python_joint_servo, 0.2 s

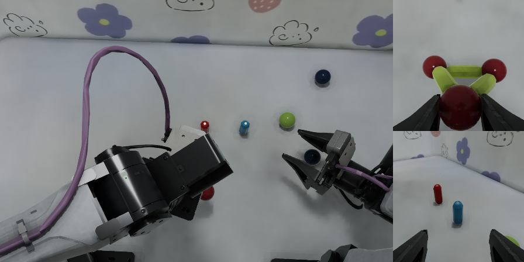R joints -30 95 15 15 -83 -65, 244 -177 90, 54 83 -12, 84 -54 0, 55. L joints -57 70 55 -63 -10 -39, 150 50 151, 27 -8 -96, -29 -96 0, 34. Camera 48 1 721, 33 3 -94, 4 -100 -2
right.servo_j([-0.518, 1.651, 0.264, 0.255, -1.442, -1.129])
right.gripper.move(0.055)
left.servo_j([-1.002, 1.218, 0.953, -1.092, -0.179, -0.688])
left.gripper.move(0.034)

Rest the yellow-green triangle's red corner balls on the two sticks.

right.gripper.move(0.056)
left.servo_j([-0.919, 1.175, 0.940, -1.013, -0.120, -0.671])
left.gripper.move(0.000)
